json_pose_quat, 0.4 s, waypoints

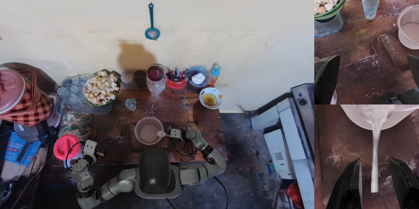R 228 -87 68, 15 70 -70, 99 -14 7, 31. L 164 282 249, 75 -28 -60, -36 -93 -1, 80. Camera 8 -3 1114, 38 -1 -92, -4 -100 -1
{"right": {"position": [0.228, -0.087, 0.068], "rotation": [0.229, -0.686, -0.616, -0.313], "gripper": 0.031}, "left": {"position": [0.164, 0.282, 0.249], "rotation": [0.077, 0.880, -0.166, 0.439], "gripper": 0.080}}

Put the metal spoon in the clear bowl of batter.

{"right": {"position": [0.229, -0.084, 0.058], "rotation": [0.226, -0.692, -0.614, -0.306], "gripper": 0.000}}
